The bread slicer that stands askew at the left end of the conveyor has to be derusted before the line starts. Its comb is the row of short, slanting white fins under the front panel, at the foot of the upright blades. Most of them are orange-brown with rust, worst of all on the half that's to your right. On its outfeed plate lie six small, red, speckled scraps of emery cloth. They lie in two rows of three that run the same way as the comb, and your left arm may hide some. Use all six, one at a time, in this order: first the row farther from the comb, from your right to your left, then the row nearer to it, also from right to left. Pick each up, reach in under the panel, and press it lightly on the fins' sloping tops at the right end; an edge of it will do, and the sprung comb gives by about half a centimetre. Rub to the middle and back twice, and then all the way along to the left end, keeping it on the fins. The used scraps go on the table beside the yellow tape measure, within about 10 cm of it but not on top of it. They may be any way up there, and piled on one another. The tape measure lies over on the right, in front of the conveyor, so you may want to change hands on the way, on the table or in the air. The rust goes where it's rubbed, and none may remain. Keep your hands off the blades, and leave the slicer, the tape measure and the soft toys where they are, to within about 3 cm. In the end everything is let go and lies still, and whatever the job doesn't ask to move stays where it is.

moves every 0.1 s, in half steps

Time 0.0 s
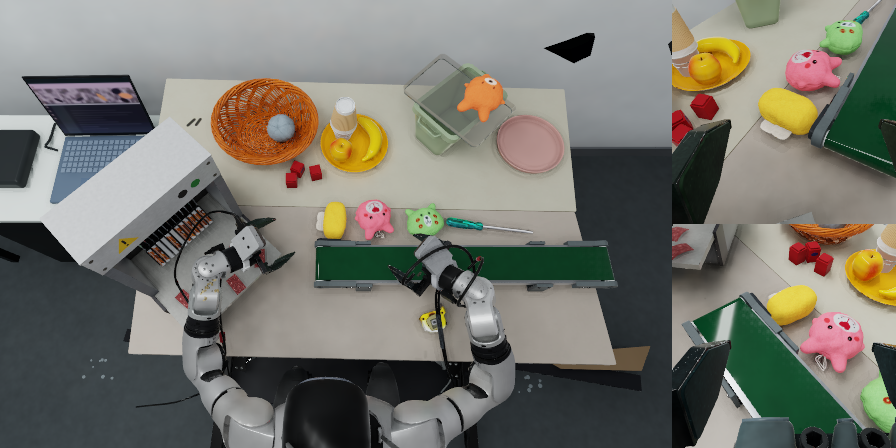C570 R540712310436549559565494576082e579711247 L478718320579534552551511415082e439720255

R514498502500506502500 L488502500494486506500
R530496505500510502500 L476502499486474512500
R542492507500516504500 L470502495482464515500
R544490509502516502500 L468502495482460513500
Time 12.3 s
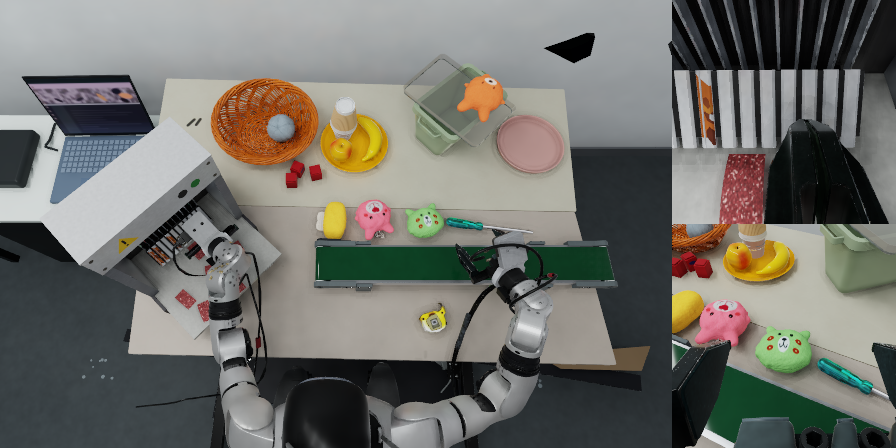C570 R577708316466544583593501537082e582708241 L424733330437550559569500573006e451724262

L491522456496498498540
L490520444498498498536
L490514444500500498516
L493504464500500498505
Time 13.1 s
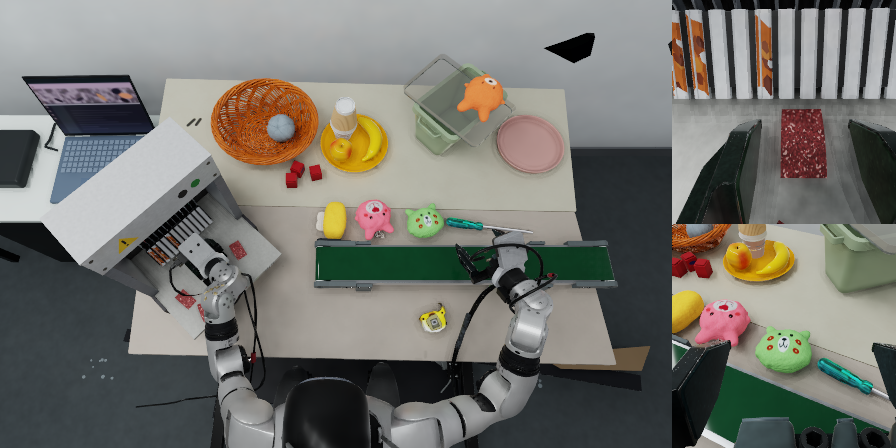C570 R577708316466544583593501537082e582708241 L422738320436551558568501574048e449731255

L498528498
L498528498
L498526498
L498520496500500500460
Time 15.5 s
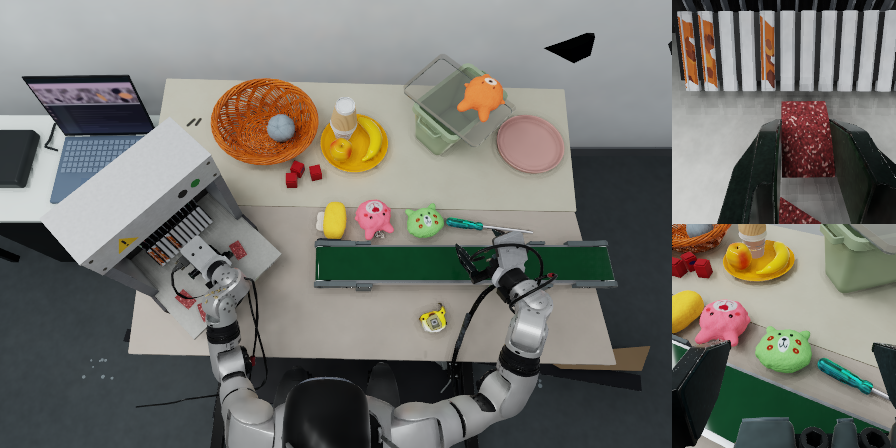C570 R577708316466544583593501537082e582708241 L424736318436551558568501574026e450731255

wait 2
L509490520
L517478539500502500490
L522482553
L524494553494502502490
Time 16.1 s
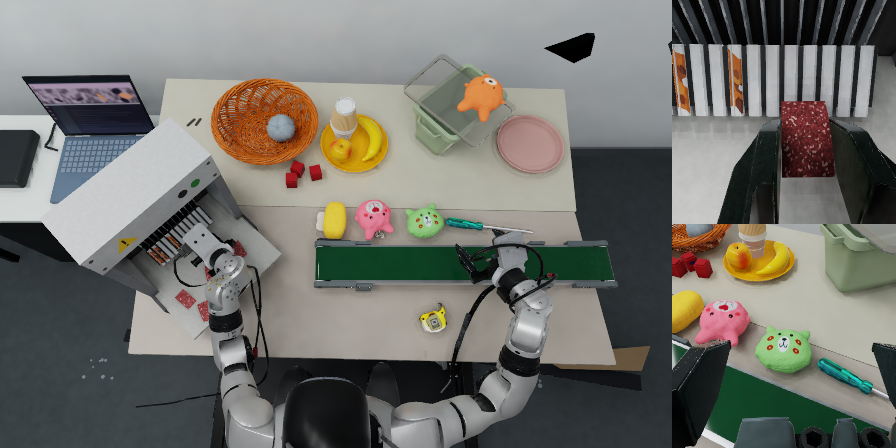C570 R577708316466544583593501537082e582708241 L427731325437551559568499573026e452727261

L526504555494502502490
L526508557
L511518542
L495524524
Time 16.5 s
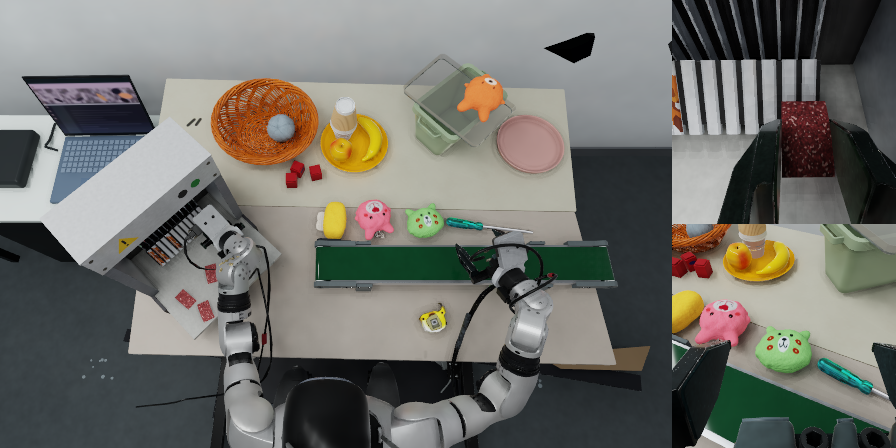C570 R577708316466544583593501537082e582708241 L431732334438552559569500572026e455721266

L490522514
L492514514
L490506504
L486502492
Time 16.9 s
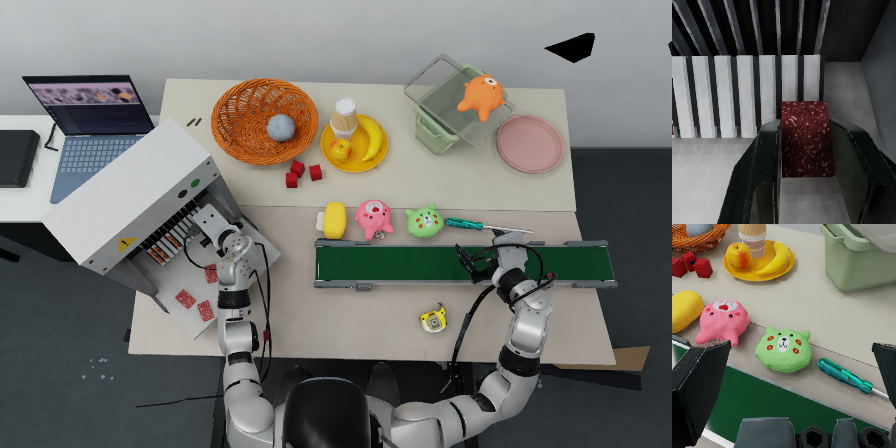C570 R577708316466544583593501537082e582708241 L429735335438552559569501573026e455721266

L471500471
L458500453
L452500444
L452498446
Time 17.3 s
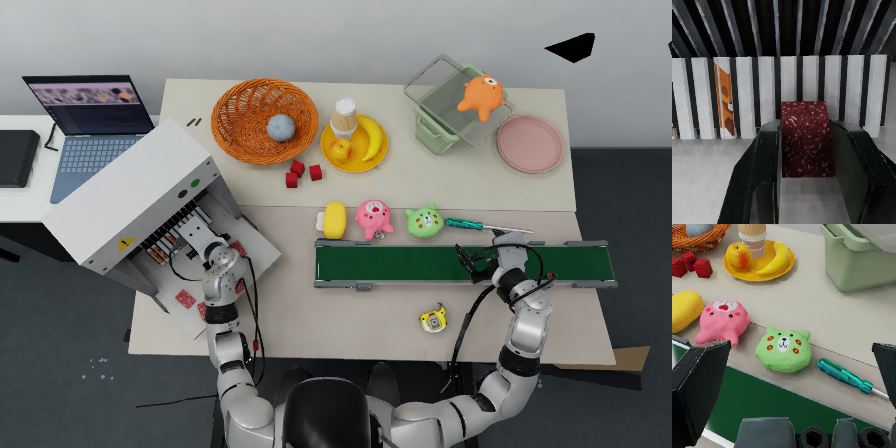C570 R577708316466544583593501537082e582708241 L421735327437551559569501573026e449725261

L463498457
L473498469
L494500490
L508502508
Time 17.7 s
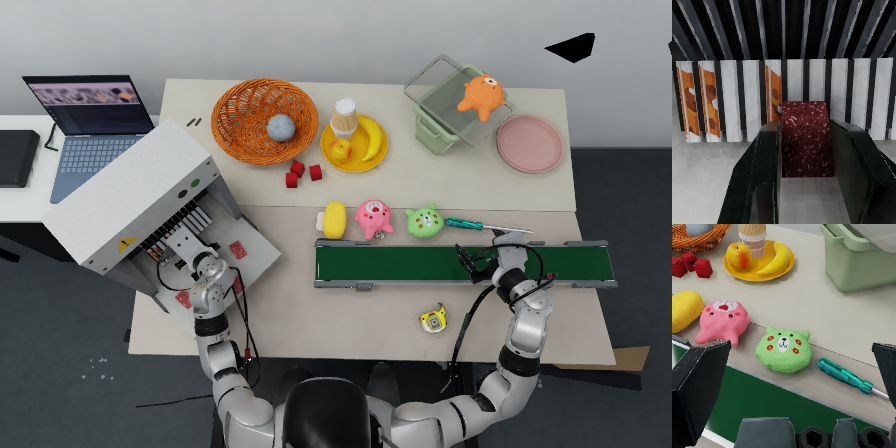C570 R577708316466544583593501537082e582708241 L417734323437551559569501572026e447726258

L529504529
L543508545
L548510550
L548510552
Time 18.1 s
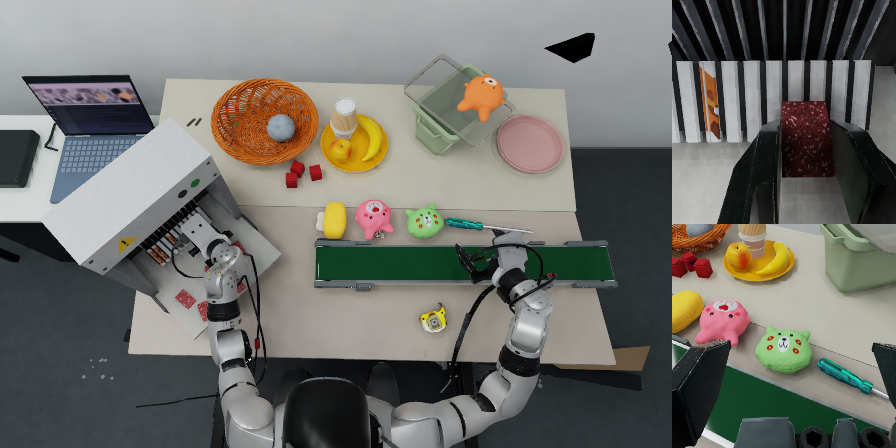C570 R577708316466544583593501537082e582708241 L425734331438551559569500572026e451723263

L537508541
L527508529
L504508506
L492506490
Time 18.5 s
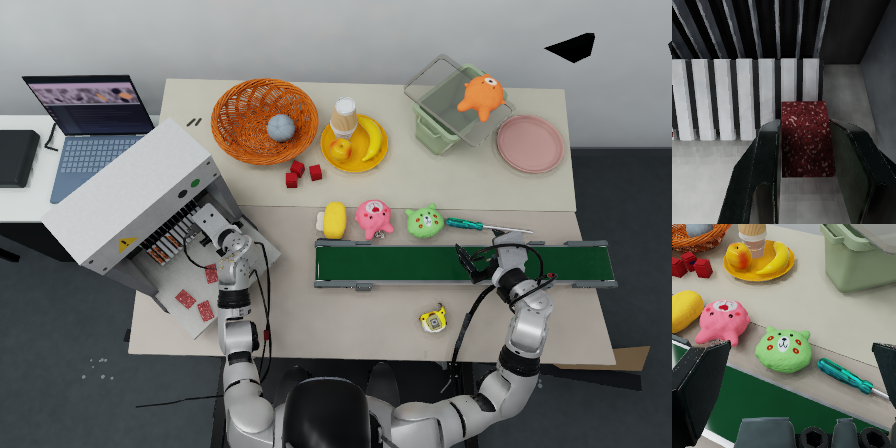C570 R577708316466544583593501537082e582708241 L429735335437551559569501573026e455721266

L473502469
L458500453
L452498446
L452498446
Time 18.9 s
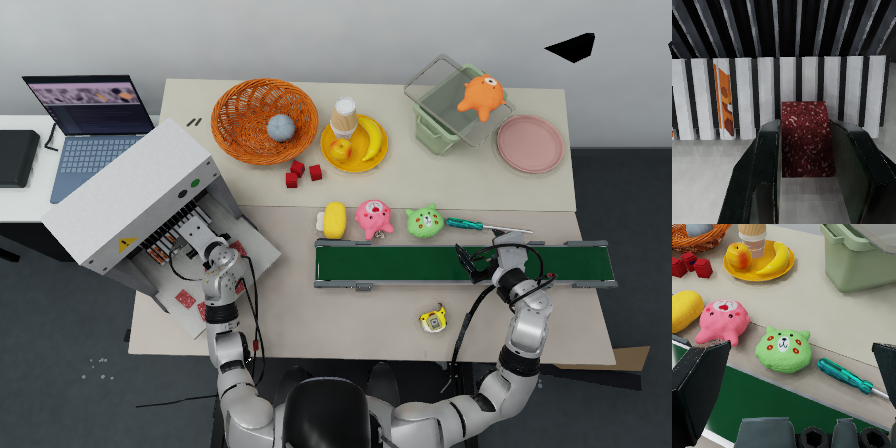C570 R577708316466544583593501537082e582708241 L421735328437551559569501573026e450725261

L463498457
L473498467e489514478
L494500490e504508498
L506502506
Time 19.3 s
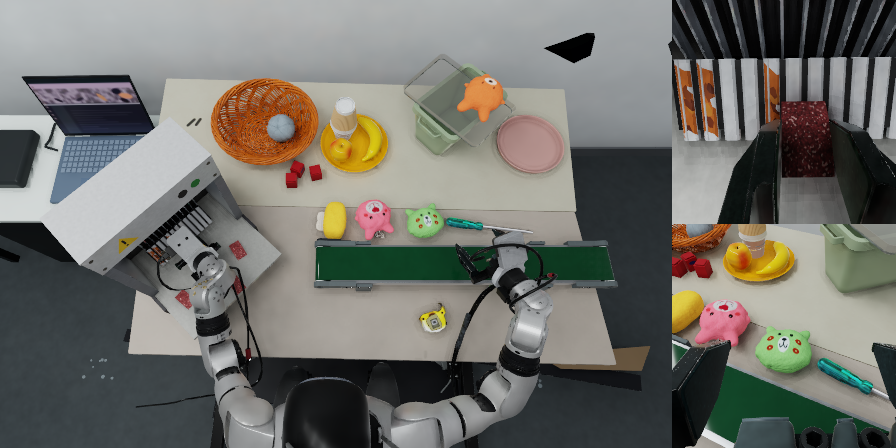C570 R577708316466544583593501537082e582708241 L418734323438551559569500572025e448727258

L525506529
L541506545
L550508552
L550510552
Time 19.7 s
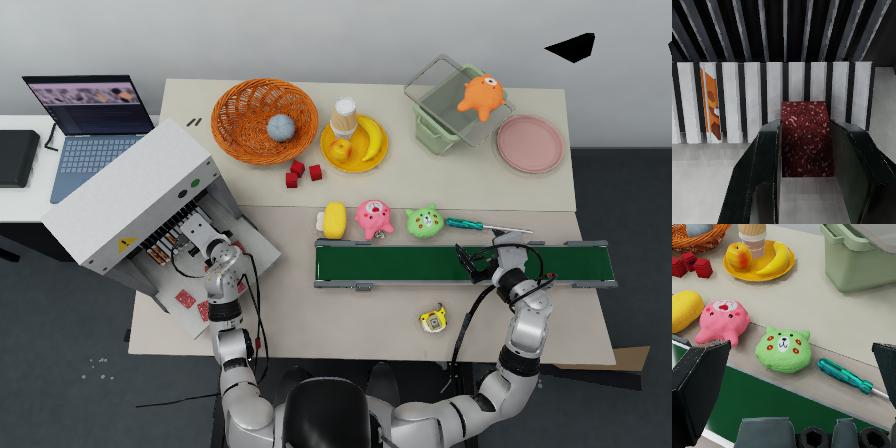C570 R577708316466544583593501537082e582708241 L425734331438551559569500573025e452724263

L537510541
L527510529
L506508506
L492506488
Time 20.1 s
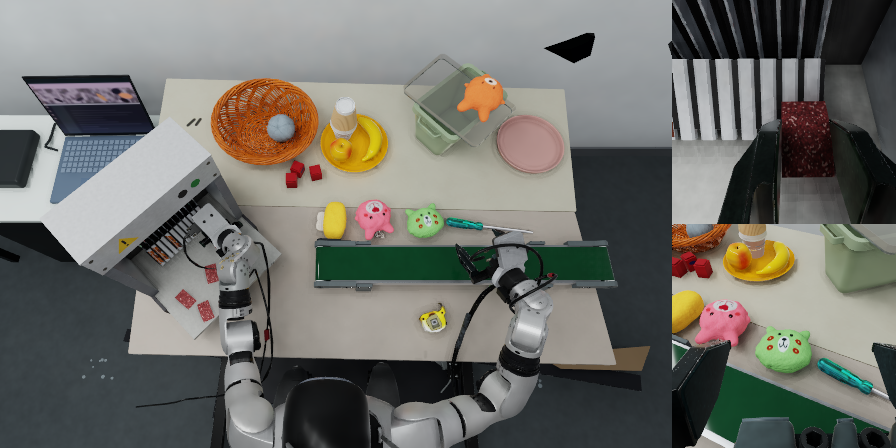C570 R577708316466544583593501537082e582708241 L428735335437551559569501573025e455721266

L471502467
L456500451
L450498444
L450498440
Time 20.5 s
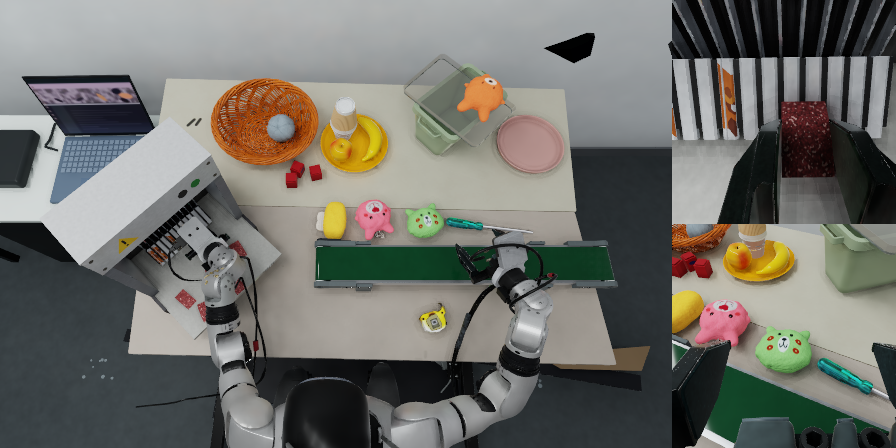C570 R577708316466544583593501537082e582708241 L421735327437551559569501573025e450726260

L448498440
L448498440
L448498442
L452500444
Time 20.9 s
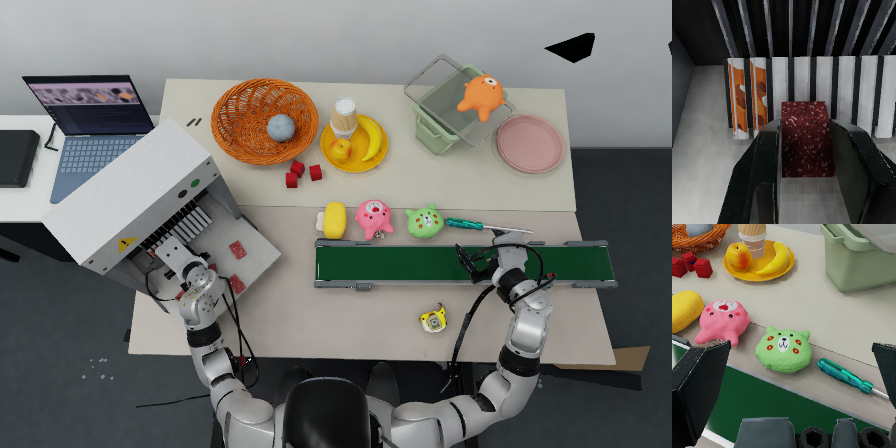C570 R577708316466544583593501537082e582708241 L411735316437551559569502573025e443728252

L461500455
L469502465
L485498476
L497494484
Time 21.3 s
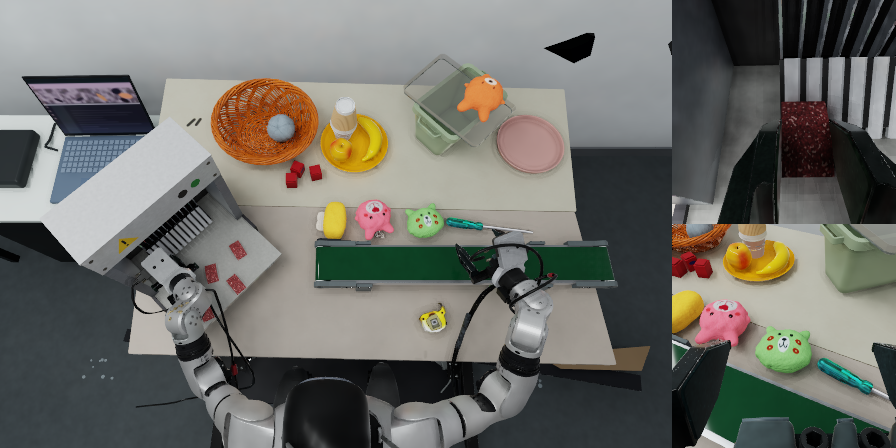C570 R577708316466544583593501537082e582708241 L407734311437551559569501572025e440729248

L506480486
L512470486
L522462485
L529462483
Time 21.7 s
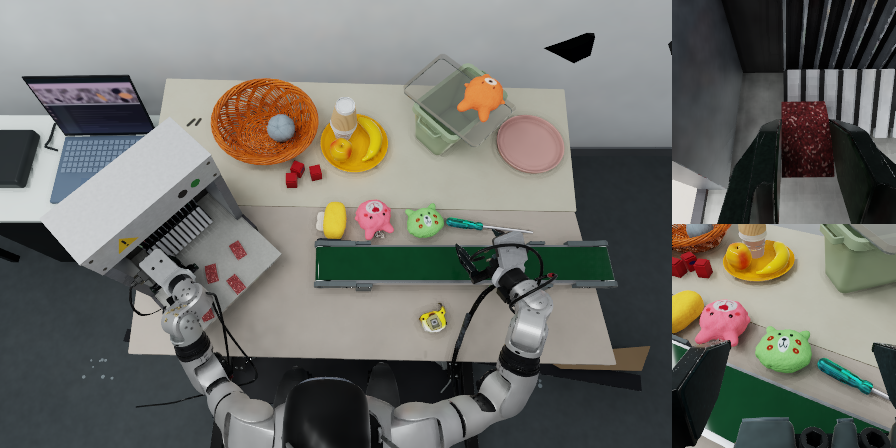C570 R577708316466544583593501537082e582708241 L409728309437551559568501573025e441728250

L522476487
L510492492
L502504496
L502504498
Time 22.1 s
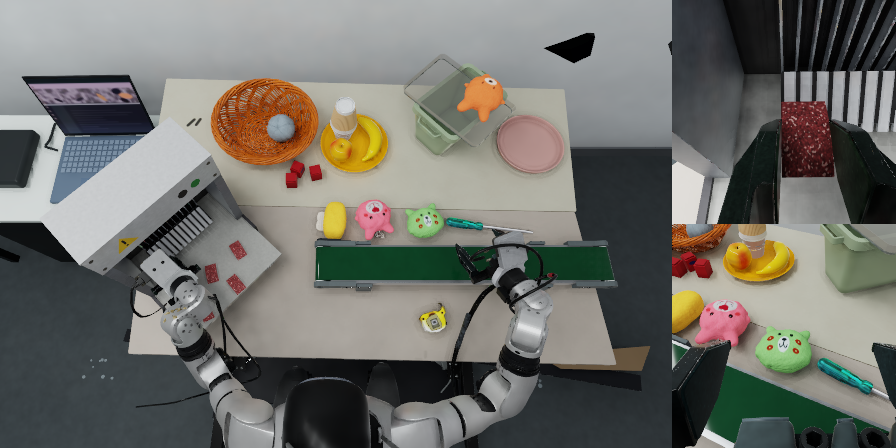C570 R577708316466544583593501537082e582708241 L411725308437551559569501573025e442728252

L502506500
L502506500
L500504500
L500504500
L500504500
L500504500
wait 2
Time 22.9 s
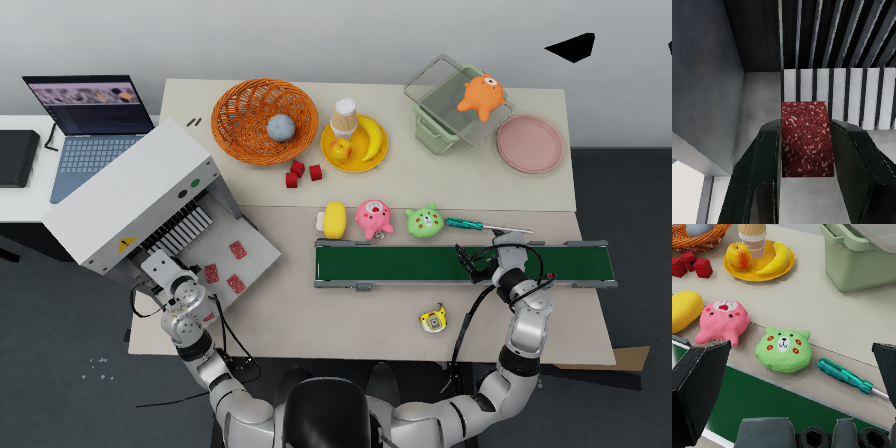C570 R577708316466544583593501537082e582708241 L411725308437551559569501573025e442728252

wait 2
L528500507500516500490
L556502514500534500490
L577500519502546500490
L581498519502548500490e485500478
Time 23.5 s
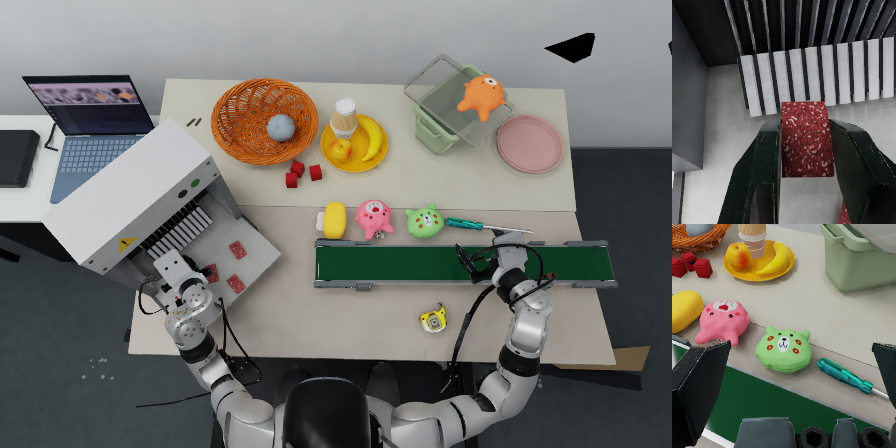C570 R577708316466544583593501537082e582708241 L420726310449552569581502559025e443729251

L585500517502548500490e479498477
L589500515502548498490
L593500515504548496490
L588500511502548498490
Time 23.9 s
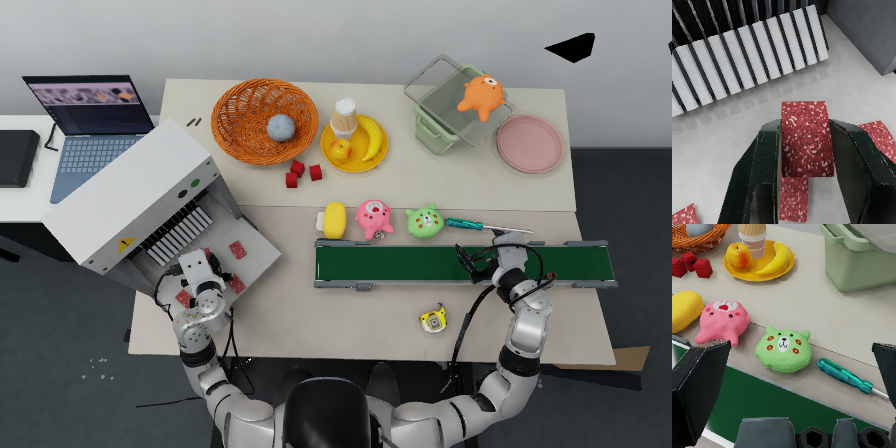C570 R577708316466544583593501537082e582708241 L434727312471552580594501534025e440729248

L586504507502548500490e481492483
L586506505502548500490e477488481
L588506503502546498490
L588504505502544498490
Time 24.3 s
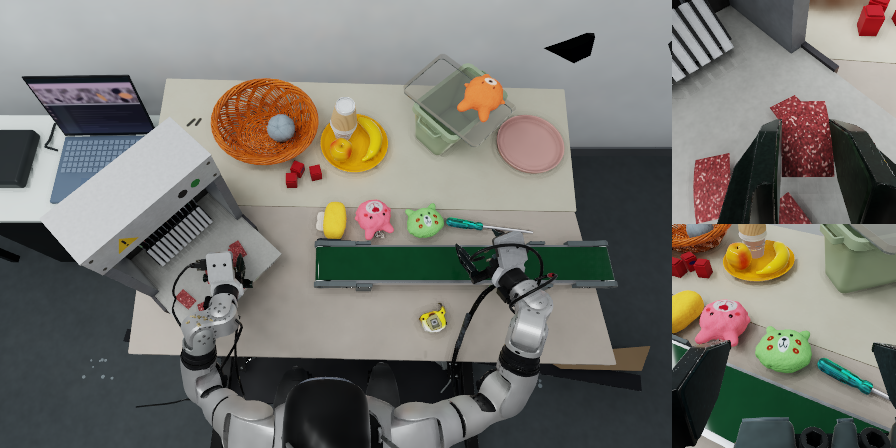C570 R577708316466544583593501537082e582708241 L450729313496552585600500504025e438728246

L582504501502540500490
L582504501502540500490e494492502
L582504499504540500490e492488502
L580504499504540500490
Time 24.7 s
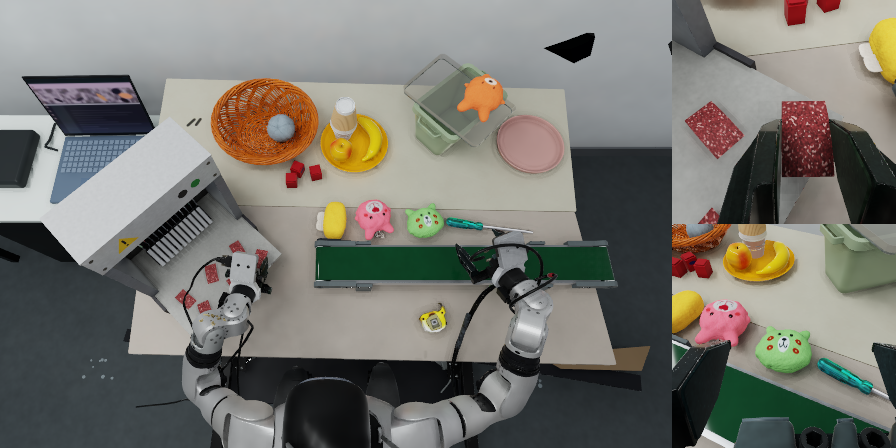C570 R577708316466544583593501537082e582708241 L465731312518553583598500479025e438727247

L582506495504540498490
L580506491504540498490
L578508485504538498490
L575506482504538500490
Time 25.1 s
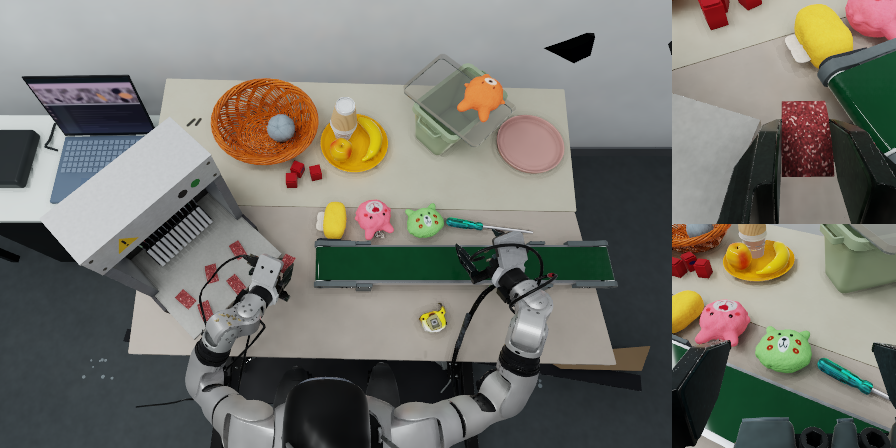C570 R577708316466544583593501537082e582708241 L479734310539553575589499455025e439728248

L575508478504536500490
L575508476504536498490
L575510474504534498490
L571508474506532498490
